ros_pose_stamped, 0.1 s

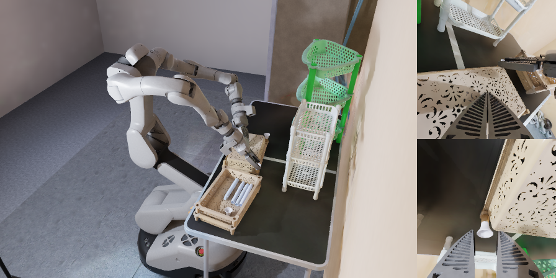R 600 49 61, 59 20 -78, -31 95 0, 48. L 502 188 65, 43 -67 -60, -36 -74 56, 0. Camera 886 -1462 1253, -28 77 -56, 94 34 0
right_pose: {position: {x: 0.5999, y: 0.0488, z: 0.0611}, orientation: {x: -0.149, y: 0.931, z: 0.055, w: 0.328}}
right_gripper: {position: 0.0480}
left_pose: {position: {x: 0.5022, y: 0.1882, z: 0.0648}, orientation: {x: 0.890, y: -0.094, z: 0.280, w: 0.346}}
left_gripper: {position: 0.0000}

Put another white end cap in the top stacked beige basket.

right_pose: {position: {x: 0.6008, y: 0.0484, z: 0.0584}, orientation: {x: -0.149, y: 0.930, z: 0.054, w: 0.332}}
right_gripper: {position: 0.0417}
left_pose: {position: {x: 0.5001, y: 0.1947, z: 0.0553}, orientation: {x: 0.897, y: -0.092, z: 0.274, w: 0.335}}
